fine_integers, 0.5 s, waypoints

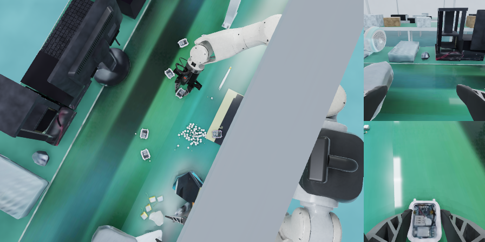R 475 -278 13, 30 56 -77, 89 -46 1, 34. L 459 299 255, 92 -28 -26, -29 -96 0, 82. Camera 427 61 1336, 2 -15 -99, -99 -13 0
47478,-27751,1308,-22787,-13856,-8277,3439,45923,29857,25517,23372,-3408,17892,8240

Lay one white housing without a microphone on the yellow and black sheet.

46858,-27764,3173,-22770,-13794,-8244,0,45923,29857,25518,23372,-3408,17892,8240
